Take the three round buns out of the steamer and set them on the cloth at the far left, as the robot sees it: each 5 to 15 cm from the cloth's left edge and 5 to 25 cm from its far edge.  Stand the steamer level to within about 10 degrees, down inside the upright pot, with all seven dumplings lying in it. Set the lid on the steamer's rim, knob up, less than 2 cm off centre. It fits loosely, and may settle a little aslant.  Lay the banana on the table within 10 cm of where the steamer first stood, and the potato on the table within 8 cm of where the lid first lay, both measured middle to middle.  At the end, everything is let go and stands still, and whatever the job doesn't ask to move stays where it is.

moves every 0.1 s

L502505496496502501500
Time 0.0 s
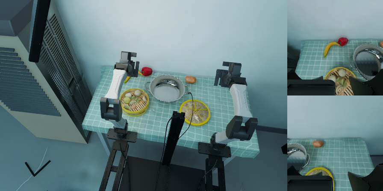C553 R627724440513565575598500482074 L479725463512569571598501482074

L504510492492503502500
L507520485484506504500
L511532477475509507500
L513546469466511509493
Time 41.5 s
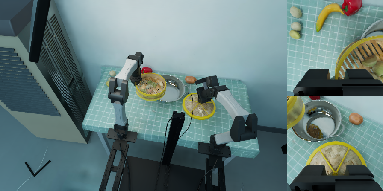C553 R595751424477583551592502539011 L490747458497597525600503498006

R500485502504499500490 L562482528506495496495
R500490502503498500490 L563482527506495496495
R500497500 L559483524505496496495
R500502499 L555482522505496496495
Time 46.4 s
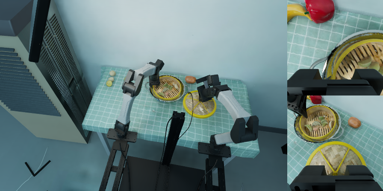C553 R595748425477581553591500540011 L521773473502594533600497502025

L493508492497500504500
L494506493497499504500
L495503496498499503500
L495503497498499503500
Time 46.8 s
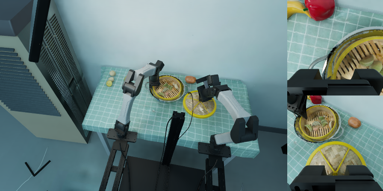C553 R595748425477581553591500540011 L521775471502595532600498502025

L495502497498499502500
L495502497
L496502497
L496502498
L497502499
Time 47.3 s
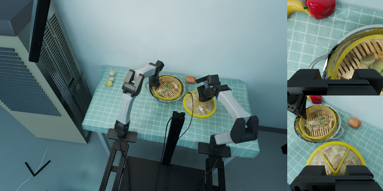C553 R595748425477581553591500540011 L520775470501595530600499502025

L498502500
L498501501
L499501502
L499501502
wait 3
R493500506 L500490499
R487500512 L500479498
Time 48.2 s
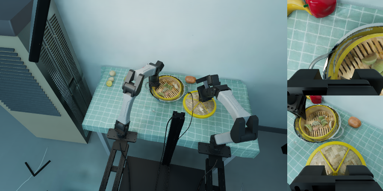C553 R595749425476582552591500541011 L520775469500596529600500502025

R475499525501499501490 L500463497
R465493536 L502448498
R457487549505500501490 L493445504505503498500
R454485555507501500490 L482447507507507498500
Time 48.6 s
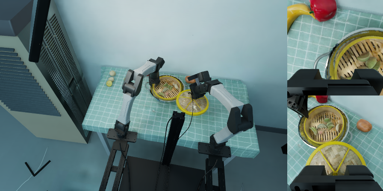C553 R583751434472584547589503546011 L520766470499596528600500502025

R453486557507502500490 L462460518509515497500
R454488556506502500490 L446468532513521496500
R454489554505503500490 L435477543516527494513
R454489553504503499490 L435485548519533492513
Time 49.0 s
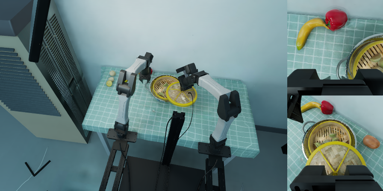C553 R568750449470582549588503548011 L504761476502595532600501493031

R456490549504502499490 L443487552521538491520
R459491544502502498490 L449485555524542490511
R469495532500502498490 L452481557526542491514
R476498524498502497490 L451483557525541492506
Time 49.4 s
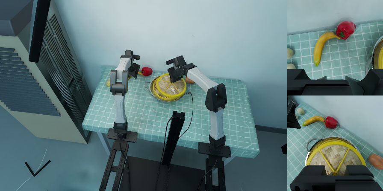C553 R551747468467578553587503550011 L478762490521589541593495463056

R484501513497502496490 L454487555522537494505
R488501508496502495490 L457489555521533494500
R494502502496503495490 L476496546517527495500
R498502498497503496490 L493503537513522496500
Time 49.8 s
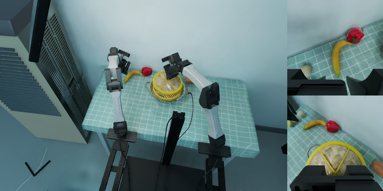C553 R545747473467578552586503551011 L461763504534581547583497444059

R501503496497503496490 L509507525509517497500
R501502496497503496490 L518508519506513497500
R500501498498503496490 L516501514506509498500
R501501497498502496490 L513492514507507498500
